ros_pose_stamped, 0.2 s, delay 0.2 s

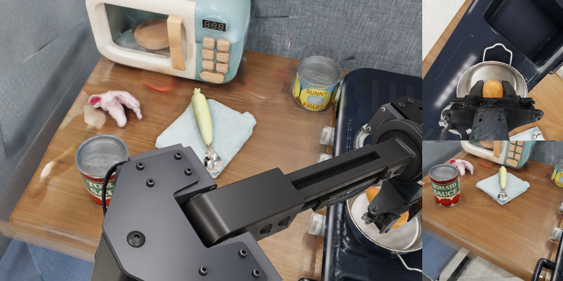R 284 -228 97, 0 2 -100, -72 69 2, 28. Camera -5 -120 576, 53 20 -82, 35 -94 0
pose: {position: {x: 0.2841, y: -0.2279, z: 0.0974}, orientation: {x: -0.393, y: 0.920, z: 0.010, w: 0.003}}
gripper: {position: 0.0281}

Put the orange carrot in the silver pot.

pose: {position: {x: 0.2831, y: -0.2288, z: 0.1003}, orientation: {x: -0.393, y: 0.919, z: 0.009, w: 0.000}}
gripper: {position: 0.0419}
